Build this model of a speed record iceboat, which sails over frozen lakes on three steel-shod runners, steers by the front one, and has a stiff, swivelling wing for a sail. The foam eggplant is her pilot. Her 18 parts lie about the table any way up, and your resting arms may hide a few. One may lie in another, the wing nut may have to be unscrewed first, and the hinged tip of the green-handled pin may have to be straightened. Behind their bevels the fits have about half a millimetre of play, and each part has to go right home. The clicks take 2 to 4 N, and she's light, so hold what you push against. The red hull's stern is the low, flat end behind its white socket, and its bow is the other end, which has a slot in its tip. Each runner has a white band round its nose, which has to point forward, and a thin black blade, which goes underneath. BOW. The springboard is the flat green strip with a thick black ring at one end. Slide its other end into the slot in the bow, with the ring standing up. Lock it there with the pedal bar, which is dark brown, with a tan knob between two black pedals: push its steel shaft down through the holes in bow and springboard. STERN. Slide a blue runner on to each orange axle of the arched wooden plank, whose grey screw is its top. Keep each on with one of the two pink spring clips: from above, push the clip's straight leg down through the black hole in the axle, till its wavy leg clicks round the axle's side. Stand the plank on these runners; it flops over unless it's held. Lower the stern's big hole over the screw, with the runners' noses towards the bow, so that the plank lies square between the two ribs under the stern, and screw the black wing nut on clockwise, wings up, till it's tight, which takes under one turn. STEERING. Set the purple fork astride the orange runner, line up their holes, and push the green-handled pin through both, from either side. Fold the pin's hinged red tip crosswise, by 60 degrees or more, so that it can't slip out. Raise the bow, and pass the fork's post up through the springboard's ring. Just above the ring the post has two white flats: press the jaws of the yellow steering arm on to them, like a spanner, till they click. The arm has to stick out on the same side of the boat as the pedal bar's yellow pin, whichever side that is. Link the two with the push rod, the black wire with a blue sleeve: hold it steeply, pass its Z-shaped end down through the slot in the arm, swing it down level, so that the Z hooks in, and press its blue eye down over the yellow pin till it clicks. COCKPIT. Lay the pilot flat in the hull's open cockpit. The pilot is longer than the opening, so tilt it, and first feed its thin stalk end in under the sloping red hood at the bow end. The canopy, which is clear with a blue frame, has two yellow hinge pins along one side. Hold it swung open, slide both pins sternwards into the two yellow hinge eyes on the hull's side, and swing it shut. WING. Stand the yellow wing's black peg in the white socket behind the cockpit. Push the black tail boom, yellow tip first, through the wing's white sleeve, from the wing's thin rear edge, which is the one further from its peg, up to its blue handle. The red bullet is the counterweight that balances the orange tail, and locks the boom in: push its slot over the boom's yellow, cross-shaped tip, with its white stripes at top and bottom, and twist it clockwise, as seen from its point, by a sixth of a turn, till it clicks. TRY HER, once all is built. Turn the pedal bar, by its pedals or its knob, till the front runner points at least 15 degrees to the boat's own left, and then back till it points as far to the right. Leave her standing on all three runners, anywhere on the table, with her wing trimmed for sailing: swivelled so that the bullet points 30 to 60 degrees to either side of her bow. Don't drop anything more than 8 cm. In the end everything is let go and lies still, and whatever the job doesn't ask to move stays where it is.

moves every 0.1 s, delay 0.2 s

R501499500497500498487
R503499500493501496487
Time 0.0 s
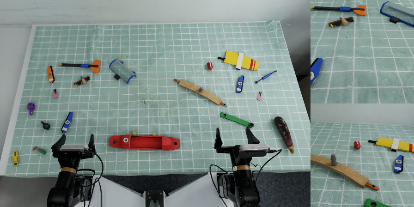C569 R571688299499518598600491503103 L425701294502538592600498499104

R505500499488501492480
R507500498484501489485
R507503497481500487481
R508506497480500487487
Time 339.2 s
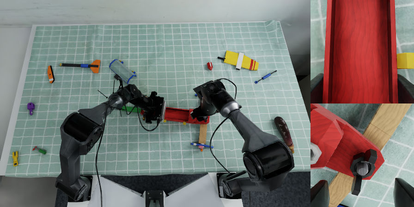C569 R552708316512599496582493557058 L507727324556582490483500401058

R497499504498442501500
R498500504497445501500
R498502504497448501500
R500510504498464501500
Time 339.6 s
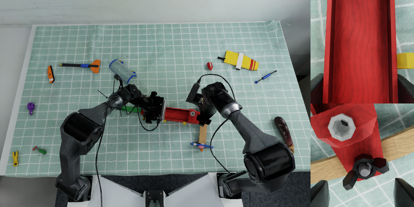C569 R553708316512599497530499595058 L507727324556582490483500401058

R503518505498479502500
R502519505500492502500
R501518504500497501500
R499511504
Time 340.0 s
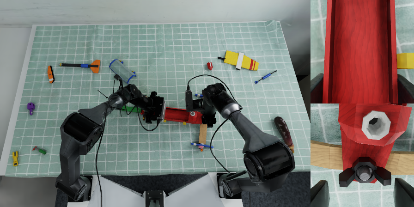C569 R554711316512599497499503600058 L507727324556582490483500401058

R498507504
R498504504
R498504503
R498503503
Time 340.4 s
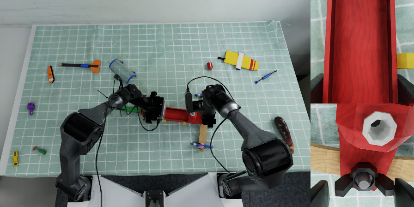C569 R554714316512599497497504600058 L507727324556582490483500401058

R498503503
R499503502
R500502501
hold
hold
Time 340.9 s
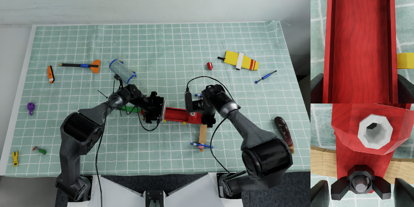C569 R554715317511599498497503600058 L507727324556582490483500401058

R500500500500500500494
R500500500500500500494
R500500500500500500488
R499500501501500500488
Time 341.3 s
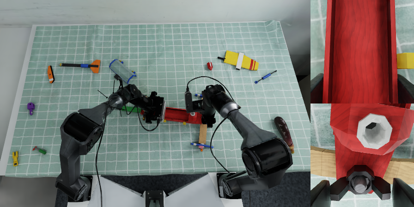C569 R554715317511599498497503600053 L507727324556582490483500401058

R499500501501500500488
R499499501501500500494
R499499501501500501494
R499500501500500501494
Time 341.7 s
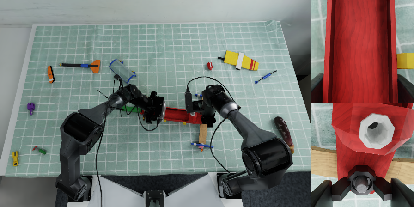C569 R554715316511599498497503600051 L507727324556582490483500401058

R500500501501500500504
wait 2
R500500501502514501500
R500500500503527501500
R500500500504540500500
R500500500505547500500
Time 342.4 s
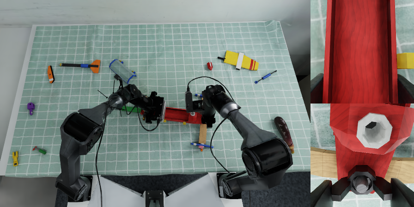C569 R554715316511599498508502600051 L507727324556582490483500401058

R501500500505551500500
R500500500505552501500
R500500500505552501500
R501500499505552500500
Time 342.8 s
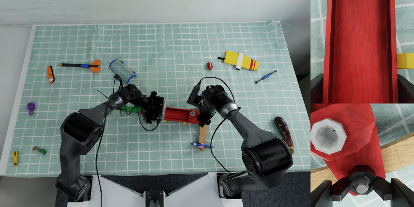C569 R554715316510599497553497585051 L507727324556582490483500401058

R501500499505552500500
R501500499505553500500
R500500499505552500500
R500500499505552500500
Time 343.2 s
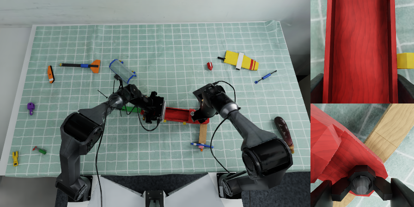C569 R553715316510600498593492535051 L507727324556582490483500401058

R500500499505552500500
R500500498505552500500
R500500498504549500500
R500500498504547500500
